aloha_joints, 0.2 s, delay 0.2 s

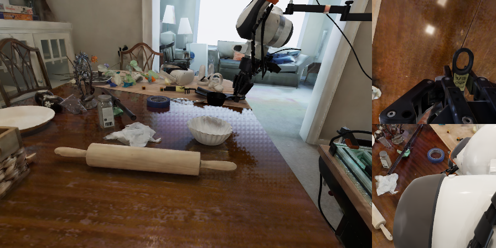R joints -22 19 -21 -128 38 148 -97, 430 -369 81, 21 6 -98, -39 92 -3, 22. Camera 464 515 332, 17 -90 -41, -97 -22 7
[-0.378, 0.335, -0.363, -2.231, 0.660, 2.586, -1.696, 0.25]

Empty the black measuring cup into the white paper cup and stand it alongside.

[-0.195, 0.125, -0.454, -2.428, 0.465, 2.680, -1.105, 0.00]
